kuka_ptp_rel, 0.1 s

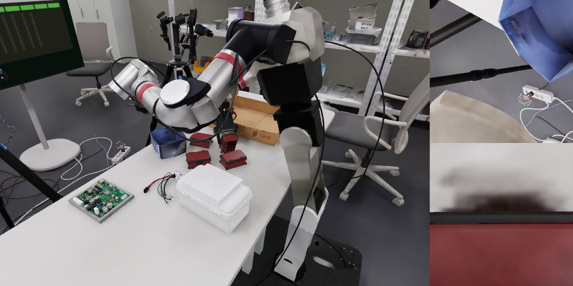R joints -53 -27 58 -57 -92 72 -25, 217 -41 68, -50 46 -73, -67 -74 0, 73. L joints -22 62 1 -102 -82 -63 69, 405 244 325, 36 -65 -67, -2 71 -71, 45. Camera -332 924 745, 46 -71 -53, -84 -54 0

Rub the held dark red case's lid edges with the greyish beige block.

R: PTP_REL {A1 -0.15, A2 -0.04, A3 -0.03, A4 0.35, A5 0.23, A6 -0.13, A7 -0.21}
R: GRIP(70.1)
L: GRIP(0.0)
